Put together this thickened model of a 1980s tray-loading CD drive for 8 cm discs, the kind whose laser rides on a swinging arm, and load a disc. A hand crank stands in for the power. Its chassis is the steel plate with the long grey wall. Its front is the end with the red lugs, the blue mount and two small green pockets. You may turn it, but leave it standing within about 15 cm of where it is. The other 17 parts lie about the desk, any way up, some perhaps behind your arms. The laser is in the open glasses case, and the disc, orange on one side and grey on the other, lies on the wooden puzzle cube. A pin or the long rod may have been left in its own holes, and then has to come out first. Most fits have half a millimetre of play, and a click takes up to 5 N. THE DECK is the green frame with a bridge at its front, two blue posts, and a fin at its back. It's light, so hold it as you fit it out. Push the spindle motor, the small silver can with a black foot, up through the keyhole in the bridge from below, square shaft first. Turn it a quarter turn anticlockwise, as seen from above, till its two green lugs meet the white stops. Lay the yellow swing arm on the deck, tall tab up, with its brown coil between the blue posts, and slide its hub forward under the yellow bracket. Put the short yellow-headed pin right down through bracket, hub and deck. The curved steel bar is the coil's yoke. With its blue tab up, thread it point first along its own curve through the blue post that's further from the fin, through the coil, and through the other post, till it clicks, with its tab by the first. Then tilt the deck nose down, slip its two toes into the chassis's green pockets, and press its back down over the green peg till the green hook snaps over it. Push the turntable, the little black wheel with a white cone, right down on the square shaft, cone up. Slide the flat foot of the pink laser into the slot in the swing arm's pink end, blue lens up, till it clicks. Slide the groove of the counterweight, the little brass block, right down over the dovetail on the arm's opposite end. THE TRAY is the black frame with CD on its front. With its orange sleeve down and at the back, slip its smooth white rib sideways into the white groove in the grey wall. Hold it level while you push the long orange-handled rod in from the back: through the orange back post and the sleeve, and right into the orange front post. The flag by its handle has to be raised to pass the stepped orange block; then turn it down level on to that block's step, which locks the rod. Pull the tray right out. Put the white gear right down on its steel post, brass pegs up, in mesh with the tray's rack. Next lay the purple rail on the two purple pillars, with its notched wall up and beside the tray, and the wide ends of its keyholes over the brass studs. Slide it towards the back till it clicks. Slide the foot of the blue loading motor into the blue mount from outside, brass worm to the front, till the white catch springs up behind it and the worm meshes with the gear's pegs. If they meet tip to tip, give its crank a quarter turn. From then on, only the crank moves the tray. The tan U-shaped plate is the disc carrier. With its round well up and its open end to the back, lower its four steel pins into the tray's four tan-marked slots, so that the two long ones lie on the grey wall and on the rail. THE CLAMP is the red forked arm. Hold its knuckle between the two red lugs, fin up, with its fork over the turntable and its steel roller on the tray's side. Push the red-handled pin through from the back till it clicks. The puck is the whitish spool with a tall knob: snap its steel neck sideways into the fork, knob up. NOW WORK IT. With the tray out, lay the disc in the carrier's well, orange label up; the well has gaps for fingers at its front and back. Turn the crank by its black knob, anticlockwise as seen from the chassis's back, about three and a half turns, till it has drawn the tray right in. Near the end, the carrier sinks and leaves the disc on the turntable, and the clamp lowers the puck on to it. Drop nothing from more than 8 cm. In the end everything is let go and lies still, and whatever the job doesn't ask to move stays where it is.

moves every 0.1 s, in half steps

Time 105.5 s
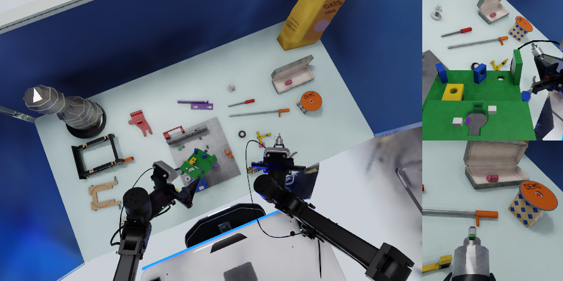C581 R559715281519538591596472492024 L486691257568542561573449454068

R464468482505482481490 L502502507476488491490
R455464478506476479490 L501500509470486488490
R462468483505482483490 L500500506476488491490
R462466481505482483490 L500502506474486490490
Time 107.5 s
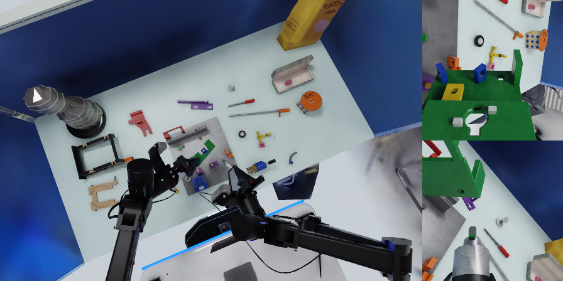C581 R517693260466539586553433552024 L487691264565560546553420529068

R455476483502478488490 L504500501477490489490
R453484494502484490490 L502500501476490491490
R448488501504486491490 L502498501474490490490
R445486502503486493490 L502498501475490488490
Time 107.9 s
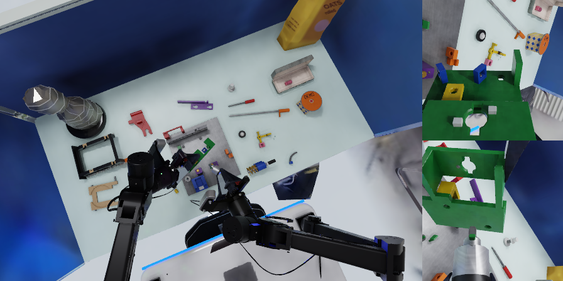C581 R506691257458543580538429559024 L488690265567563541545423546068

R467486502503492497490 L501500496482492491490
R473490509 L501500496487494495490
R474494511 L503498499489496496490
R473494513 L503498499489496496490
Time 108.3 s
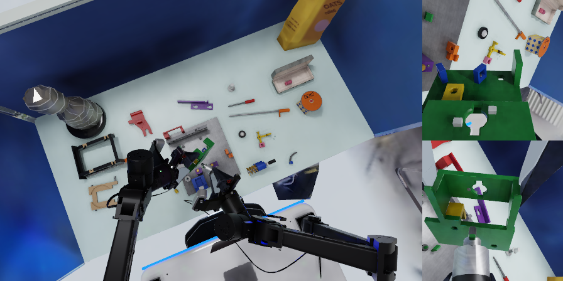C581 R501692258457544579535428559024 L488690265567563539540425553068

R476490512 L501500498489496496490
R479490511503500503490 L501500496491496496490
R481490510 L501498496493498497490
R481490510 L501498496493498497490
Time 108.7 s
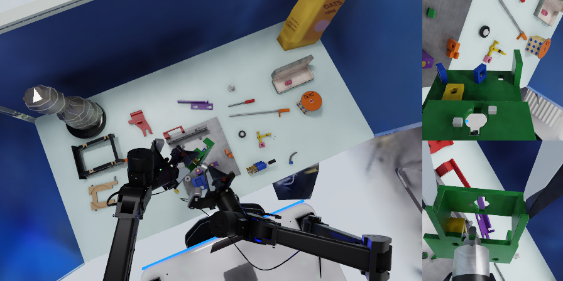C581 R498692260456544579534427559024 L488691266567564538538427557068

R481490510 L501498498493498495490
R484490507 L501500498493498495490
R492490505
R494490504 L501498496
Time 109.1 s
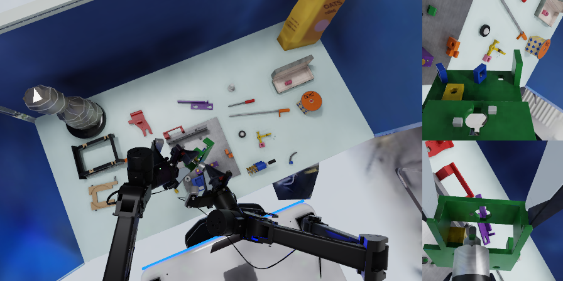C581 R497692260456544579534427560024 L488691266568564537536427558068

R496490505 L501498496
R496490505 L501498496
R497490503
R497492503
